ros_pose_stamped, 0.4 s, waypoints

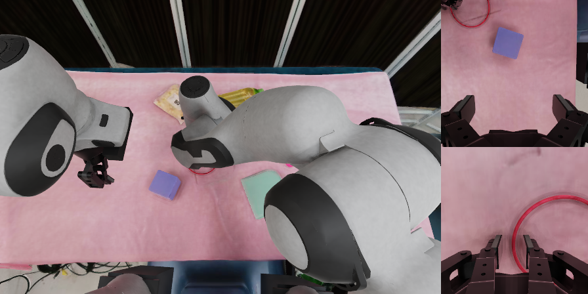R 497 72 21, 0 0 -100, -100 -1 0, 24. L 324 240 302, -4 -1 -100, -100 0 4, 85. Camera 159 -7 846, 36 2 -93, 6 -100 0
right_pose: {position: {x: 0.4969, y: 0.0722, z: 0.0209}, orientation: {x: 0.710, y: -0.704, z: 0.000, w: 0.001}}
right_gripper: {position: 0.0237}
left_pose: {position: {x: 0.3238, y: 0.2404, z: 0.3016}, orientation: {x: 0.707, y: -0.707, z: -0.009, w: 0.017}}
left_gripper: {position: 0.0849}

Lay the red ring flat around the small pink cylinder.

right_pose: {position: {x: 0.4958, y: 0.0710, z: 0.0441}, orientation: {x: 0.710, y: -0.704, z: 0.001, w: -0.001}}
right_gripper: {position: 0.0001}
